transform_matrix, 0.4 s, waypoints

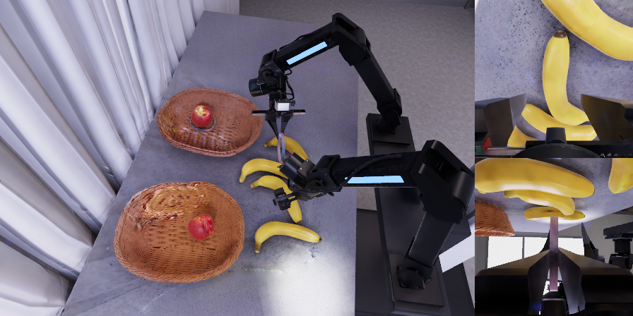R 360 -126 125, -15 89 -43, -98 -18 -1, 9. L 297 54 73, 15 -27 -95, 87 48 0, 71. Camera 407 532 958, 7 -55 -83, -99 -13 0
right matrix: 0.088 -0.984 -0.154 0.360 -0.421 -0.177 0.890 -0.126 -0.903 -0.013 -0.430 0.125; gripper: 0.009
left matrix: -0.462 0.875 0.145 0.297 0.831 0.484 -0.272 0.054 -0.309 -0.005 -0.951 0.073; gripper: 0.071

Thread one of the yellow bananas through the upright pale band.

right matrix: 0.089 -0.984 -0.154 0.360 -0.422 -0.177 0.889 -0.126 -0.902 -0.014 -0.431 0.125; gripper: 0.000
left matrix: -0.463 0.874 0.146 0.304 0.830 0.486 -0.273 0.043 -0.309 -0.005 -0.951 0.012; gripper: 0.072
